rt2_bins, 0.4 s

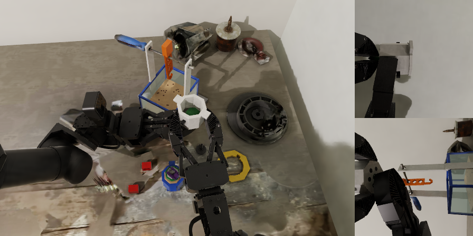R 459 77 259, 93 34 17, -34 94 -1, 52. L 459 79 225, 9 -96 25, -100 -9 -1, 6. Camera 150 59 777, 50 8 -86, 15 -99 0

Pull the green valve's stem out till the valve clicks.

0 128 129 128 128 128 129 228 127 125 127 95 125 128 255
